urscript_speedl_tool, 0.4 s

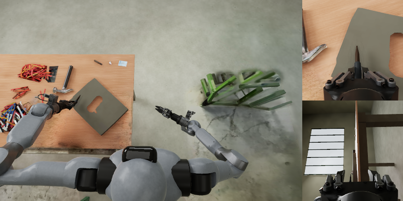R 20 1180 405, -87 0 49, 0 100 0, 55. L -558 1138 437, 21 84 51, 92 1 -39, 16. Camera 1190, -2 93 37, 100 2 0

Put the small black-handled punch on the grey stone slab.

speedl(in_tool([0.000, 0.000, 0.000, 0.00, 0.00, 0.00]), a=5) # right
rq_move(95) # right
speedl(in_tool([0.089, 0.044, 0.094, 0.03, -0.01, -0.01]), a=5) # left
rq_move(255) # left
